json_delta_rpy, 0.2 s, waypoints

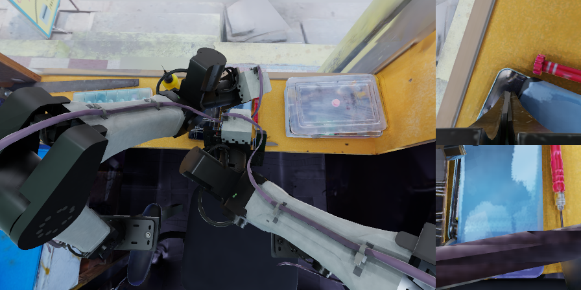R 247 -50 23, 83 -11 -54, -7 -99 9, 86. L 382 -67 27, 42 -75 -52, -91 -30 -30, 0. Camera 115 -21 570, 21 3 -98, 4 -100 -3

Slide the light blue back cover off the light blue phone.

{"right": {"grip": 1.00}, "left": {"position": {"x": -6.0, "y": 0.9, "z": 0.0}, "rotation": {"roll": -0.3, "pitch": 0.1, "yaw": -0.2}}}
